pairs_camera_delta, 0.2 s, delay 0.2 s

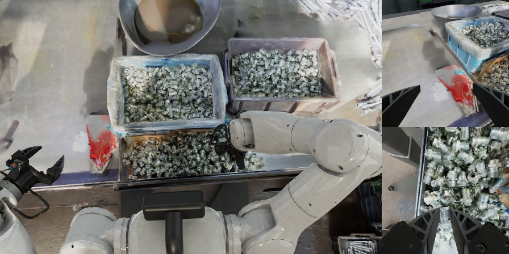R 151 99 1103, -9 36 93, -22 -92 34, 14. L -445 85 966, 29 -54 79, 93 36 -10, 90. Camera 1169, -1 -32 -95

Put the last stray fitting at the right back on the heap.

R: position x=-28 y=+25 z=-1 rotation rx=-2.5 ry=+0.5 rz=-0.1 grip=-14
